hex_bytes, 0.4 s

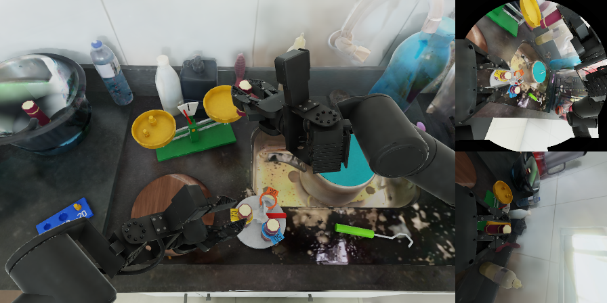R 37 453 422, -48 38 79, 86 1 52, 31. L 17 582 181, 72 57 39, 46 1 -89, 41. Camera 691, 0 87 50, 100 0 0

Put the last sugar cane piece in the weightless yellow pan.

7E4791B3D8657FF7E5FFF8008008008008008009D4
